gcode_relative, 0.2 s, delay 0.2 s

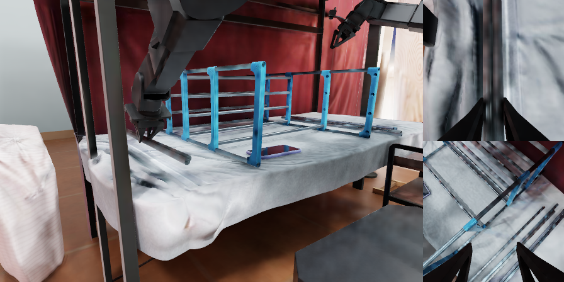R 514 -336 364, 36 45 -82, 77 -64 -1, 54. L 478 523 68, 50 3 -87, 4 -100 -1, 23. Camera -186 717 210, 83 -51 -22, -52 -85 -1

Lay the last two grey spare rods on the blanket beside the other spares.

T1 G91 G1 X0.1 Y0.3 Z-0.6 A0.0 B0.0 C0.0 S55.1
T2 G91 G1 X0.4 Y0.4 Z0.5 A-0.1 B-0.4 C0.3 S0.6
